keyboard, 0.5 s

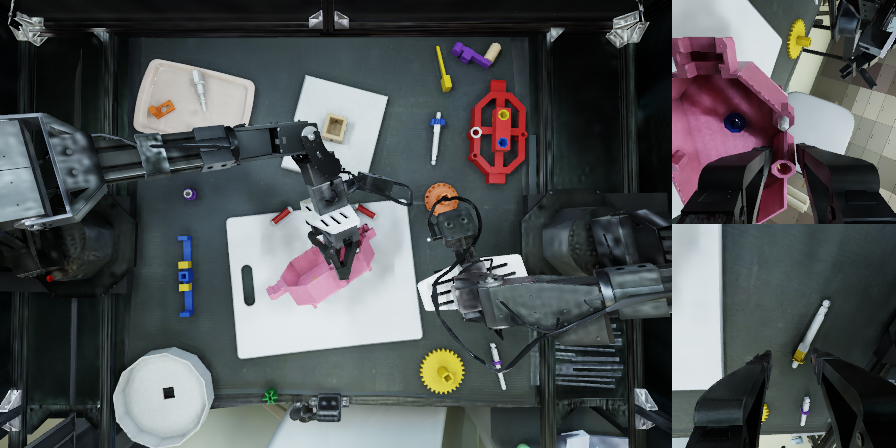R 220 609 -73, 17 99 3, 94 -17 29, 30. L 10 566 -57, 27 44 -86, 37 -87 -33, 20. Camera 701, 1 100 3, 100 -1 0

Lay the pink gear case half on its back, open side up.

R> d34 f6 w8 k13 e15 j5 x1 L> d13 f20 s25 i17 q2 j12 x20
